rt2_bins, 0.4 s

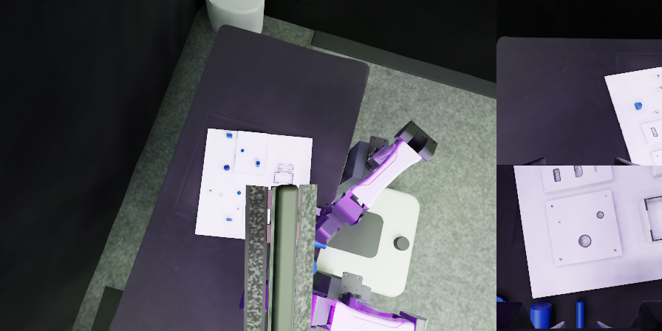R 175 11 95, 39 5 -92, 0 -100 -6, 34. L 334 245 212, 74 -2 -68, -3 -100 0, 73. Camera 382 144 1338, 5 -20 -98, -97 -25 1

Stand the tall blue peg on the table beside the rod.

0 192 74 129 127 94 142 125 128 128 128 128 128 128 2
